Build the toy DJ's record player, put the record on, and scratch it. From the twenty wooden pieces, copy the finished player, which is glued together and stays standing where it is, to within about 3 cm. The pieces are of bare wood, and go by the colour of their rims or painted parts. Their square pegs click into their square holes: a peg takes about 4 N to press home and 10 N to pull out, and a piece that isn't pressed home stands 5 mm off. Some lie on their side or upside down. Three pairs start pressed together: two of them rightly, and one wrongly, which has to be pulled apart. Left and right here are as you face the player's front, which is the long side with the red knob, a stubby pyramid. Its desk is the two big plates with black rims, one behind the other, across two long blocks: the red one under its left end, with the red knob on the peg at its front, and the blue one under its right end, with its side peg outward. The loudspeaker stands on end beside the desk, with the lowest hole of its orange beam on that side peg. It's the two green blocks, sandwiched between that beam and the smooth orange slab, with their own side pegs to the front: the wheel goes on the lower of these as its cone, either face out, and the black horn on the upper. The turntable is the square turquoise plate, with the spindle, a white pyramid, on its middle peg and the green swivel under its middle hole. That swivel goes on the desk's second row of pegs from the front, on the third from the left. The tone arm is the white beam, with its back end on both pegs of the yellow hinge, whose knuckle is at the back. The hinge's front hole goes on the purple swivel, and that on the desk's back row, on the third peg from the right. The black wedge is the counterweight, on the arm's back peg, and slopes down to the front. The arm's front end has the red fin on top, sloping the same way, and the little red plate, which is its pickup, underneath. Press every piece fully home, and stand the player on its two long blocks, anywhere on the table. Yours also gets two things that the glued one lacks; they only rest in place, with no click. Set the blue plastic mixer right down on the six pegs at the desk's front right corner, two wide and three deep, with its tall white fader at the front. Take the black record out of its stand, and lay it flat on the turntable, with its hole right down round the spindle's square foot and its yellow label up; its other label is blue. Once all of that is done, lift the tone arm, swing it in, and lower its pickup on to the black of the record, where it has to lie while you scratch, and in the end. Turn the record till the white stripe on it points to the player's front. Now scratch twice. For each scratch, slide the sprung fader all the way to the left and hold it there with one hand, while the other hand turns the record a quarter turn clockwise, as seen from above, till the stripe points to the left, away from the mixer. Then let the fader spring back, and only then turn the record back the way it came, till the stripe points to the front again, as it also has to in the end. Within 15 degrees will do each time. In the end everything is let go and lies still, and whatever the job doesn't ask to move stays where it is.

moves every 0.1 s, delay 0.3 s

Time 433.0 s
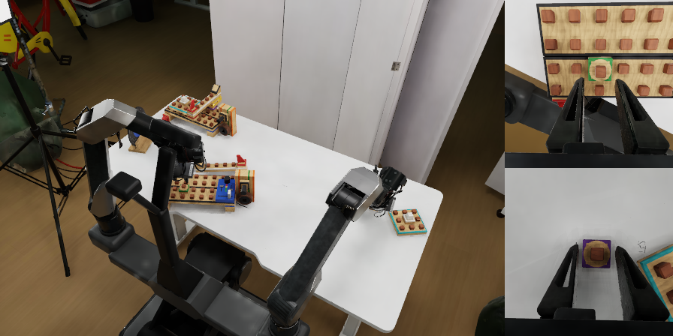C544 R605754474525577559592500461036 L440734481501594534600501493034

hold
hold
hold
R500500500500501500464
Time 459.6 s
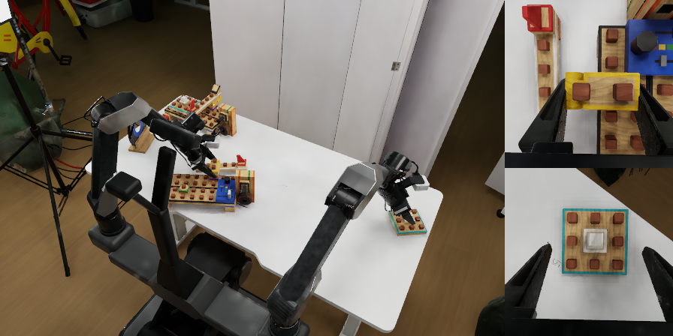C544 R624743455564577506508501400093 L468741500564577497494500400063

L488517494496499507490
L486519493496499508490
L484521492495499509490
L500500500500500500490
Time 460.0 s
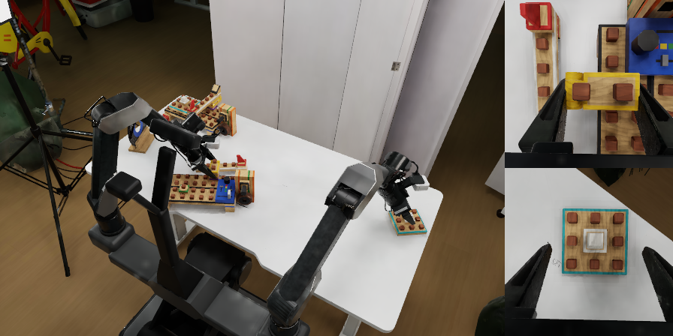C544 R624743455564577506508501400093 L468742500564577496494500400063

hold
L498502499
L498502499
R505514501 L499501500500500500524
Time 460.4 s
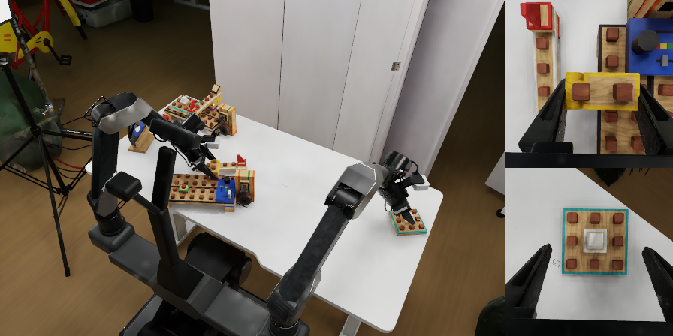C544 R624743455564577506508501400093 L468742500564577497495500400063

R510527502499500499500 L500500500500500500524
R510535500 L501499500500500500519
R505527499 L503497501
R503514499 L502495501
R502508499 L501494501
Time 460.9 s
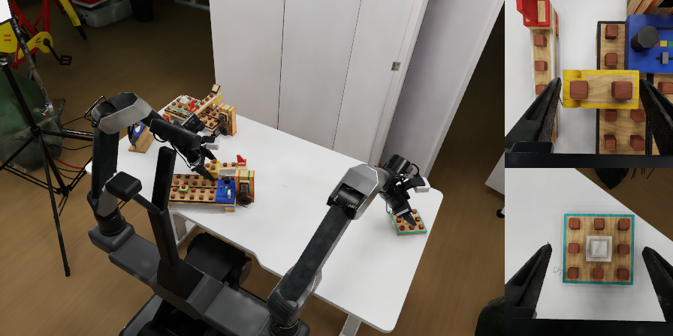C544 R627750456565576506508501400093 L467742500563578496495499400085

R501503499 L499487502
R500502499 L498482503
L500481503502500497500
L500483504502500497500
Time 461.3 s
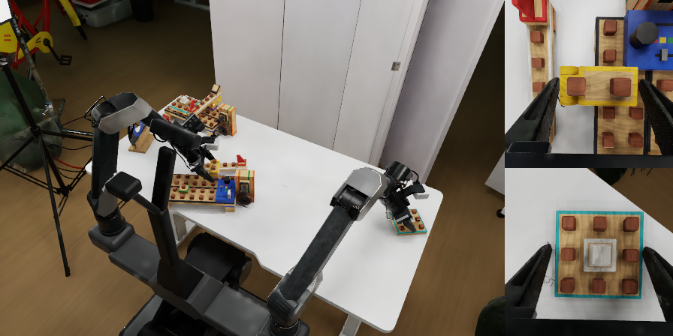C544 R628754456565576505508501400093 L466743499561579495495498400085

L499487503
L500487503
L500487502
L500486502
